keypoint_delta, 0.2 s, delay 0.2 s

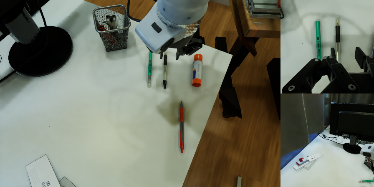R 81 464 360, 3 97 24, 100 -1 -10, 41. Camera 544, 0 89 46, 100 0 0

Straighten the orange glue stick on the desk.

R566490516491507466499508457
